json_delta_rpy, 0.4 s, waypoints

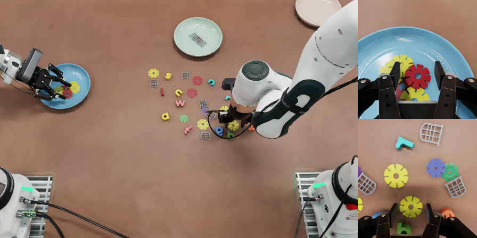R 253 -220 13, 0 0 -100, -1 -100 0, 55. L 391 404 29, -17 -77 -62, -98 22 0, 53. Camera -214 -5 1083, 42 -1 -91, -2 -100 0

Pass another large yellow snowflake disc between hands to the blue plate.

{"right": {"position": {"x": 0.3, "y": 2.5, "z": -0.8}, "rotation": {"roll": 0.3, "pitch": 0.0, "yaw": 0.2}}, "left": {"position": {"x": -0.4, "y": -0.1, "z": -0.5}, "rotation": {"roll": -0.4, "pitch": 0.2, "yaw": -0.3}}}
